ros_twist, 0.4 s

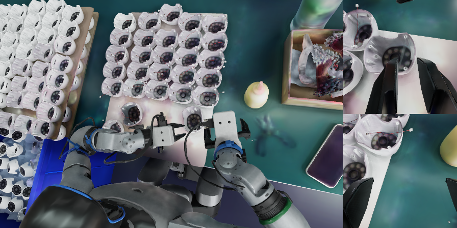R 245 -154 80, 66 18 -73, 26 -97 0, 81. L 208 -34 73, 35 -68 -64, -94 -28 -21, 20. Camera 168 -186 709, 12 29 -95, 17 -95 -27

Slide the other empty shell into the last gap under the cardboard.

right_twist: {linear: {x: 0.000, y: 0.000, z: 0.000}, angular: {x: 0.00, y: 0.00, z: 0.00}}
right_gripper: {position: 0.081}
left_twist: {linear: {x: -0.005, y: -0.037, z: -0.049}, angular: {x: 0.01, y: -0.02, z: -0.03}}
left_gripper: {position: 0.020}
